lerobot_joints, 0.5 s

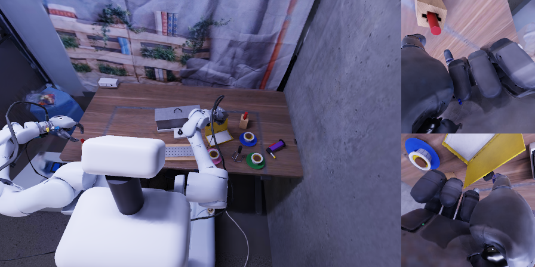R joints -38 -5 -25 -101 -115 -59 77, 597 -221 146, 18 2 -98, -50 87 -7, 38, tips -52 -140 241, -48 -187 240, -19 -135 144, 4 -133 147, 21 -137 140. L joints 90 65 -42 -77 27 -58 -23, 378 535 169, 4 9 -100, 100 -8 3, 39, tips -83 142 217, -83 191 217, -35 142 114, -14 142 109, 7 145 107. Camera -238 -211 1100, 60 6 -80, 10 -100 0
{"right_j1.pos": -38.3, "right_j2.pos": -5.2, "right_j3.pos": -25.4, "right_j4.pos": -101.3, "right_j5.pos": -115.3, "right_j6.pos": -59.5, "right_j7.pos": 77.2, "right_grip.pos": 41, "right_thumb_x.pos": -52.5, "right_thumb_y.pos": -140.0, "right_thumb_z.pos": 240.6, "right_index_x.pos": -48.2, "right_index_y.pos": -187.1, "right_index_z.pos": 240.1, "right_middle_x.pos": -18.8, "right_middle_y.pos": -135.2, "right_middle_z.pos": 143.7, "right_ring_x.pos": 4.3, "right_ring_y.pos": -133.0, "right_ring_z.pos": 146.5, "right_little_x.pos": 21.1, "right_little_y.pos": -137.0, "right_little_z.pos": 139.8, "left_j1.pos": 90.4, "left_j2.pos": 64.5, "left_j3.pos": -42.2, "left_j4.pos": -76.5, "left_j5.pos": 27.4, "left_j6.pos": -58.2, "left_j7.pos": -22.9, "left_grip.pos": 41, "left_thumb_x.pos": -83.2, "left_thumb_y.pos": 142.3, "left_thumb_z.pos": 217.2, "left_index_x.pos": -82.8, "left_index_y.pos": 190.7, "left_index_z.pos": 217.4, "left_middle_x.pos": -35.0, "left_middle_y.pos": 141.5, "left_middle_z.pos": 113.6, "left_ring_x.pos": -13.7, "left_ring_y.pos": 141.5, "left_ring_z.pos": 109.4, "left_little_x.pos": 7.2, "left_little_y.pos": 145.1, "left_little_z.pos": 107.0}

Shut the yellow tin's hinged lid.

{"right_j1.pos": -33.7, "right_j2.pos": 4.5, "right_j3.pos": -21.2, "right_j4.pos": -90.2, "right_j5.pos": -120.6, "right_j6.pos": -61.2, "right_j7.pos": 74.0, "right_grip.pos": 39, "right_thumb_x.pos": -52.5, "right_thumb_y.pos": -139.9, "right_thumb_z.pos": 240.6, "right_index_x.pos": -48.1, "right_index_y.pos": -186.8, "right_index_z.pos": 240.1, "right_middle_x.pos": -18.8, "right_middle_y.pos": -135.2, "right_middle_z.pos": 143.6, "right_ring_x.pos": 4.3, "right_ring_y.pos": -133.0, "right_ring_z.pos": 146.5, "right_little_x.pos": 21.1, "right_little_y.pos": -137.0, "right_little_z.pos": 139.8, "left_j1.pos": 90.4, "left_j2.pos": 64.5, "left_j3.pos": -42.2, "left_j4.pos": -76.5, "left_j5.pos": 27.4, "left_j6.pos": -58.2, "left_j7.pos": -22.9, "left_grip.pos": 43, "left_thumb_x.pos": -83.1, "left_thumb_y.pos": 142.7, "left_thumb_z.pos": 217.2, "left_index_x.pos": -82.5, "left_index_y.pos": 190.1, "left_index_z.pos": 217.4, "left_middle_x.pos": -35.1, "left_middle_y.pos": 141.6, "left_middle_z.pos": 113.5, "left_ring_x.pos": -13.7, "left_ring_y.pos": 141.5, "left_ring_z.pos": 109.5, "left_little_x.pos": 7.2, "left_little_y.pos": 145.1, "left_little_z.pos": 107.0}
